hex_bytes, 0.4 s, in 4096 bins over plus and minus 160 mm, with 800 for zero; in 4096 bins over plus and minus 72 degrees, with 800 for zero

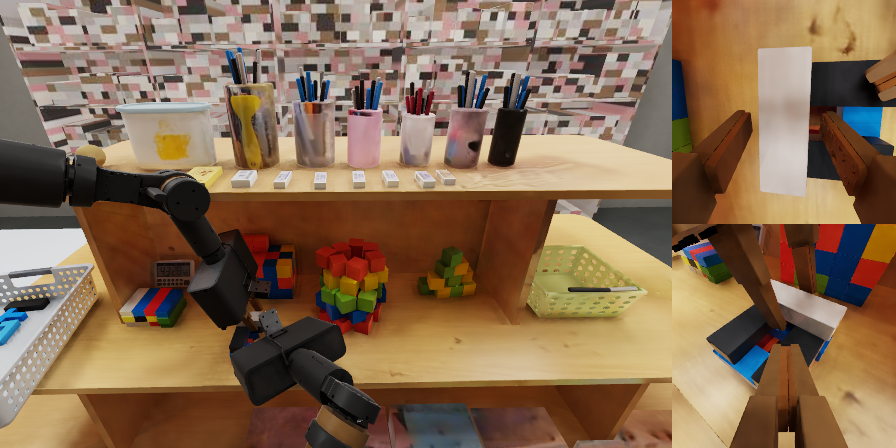R -127 424 403, -51 45 73, 82 0 57, 0. L -156 419 452, 28 95 13, -1 13 -99, 37. Base. Camera 482, 0 45 89, 100 1 0

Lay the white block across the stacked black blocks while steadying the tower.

8257FF7F37FB7E6804FFF7938206E18147F18049268008007FE
